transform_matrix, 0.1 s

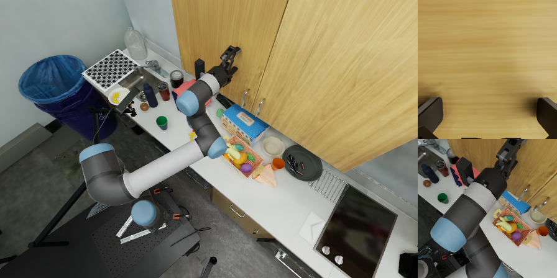R 661 -22 755, 100 0 0, 0 -1 100, 85. Camera 123 -327 1272, 35 29 -89, 64 -77 0
matrix: 0.003 0.000 1.000 0.661 1.000 -0.007 -0.003 -0.022 0.007 1.000 0.000 0.755; gripper: 0.085

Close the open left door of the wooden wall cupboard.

matrix: 0.045 0.104 0.994 0.638 0.999 0.012 -0.046 -0.034 -0.017 0.995 -0.103 0.730
